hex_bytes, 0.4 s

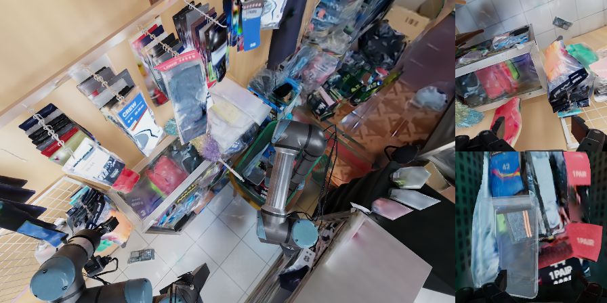R 277 1571 423, -1 100 0, 77 0 -64, 87. L -440 829 38, -21 89 41, -88 1 -47, 88. Camera 1252, 0 94 35, 100 0 0

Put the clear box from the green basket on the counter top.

831821A57800800800000800800800800800800000
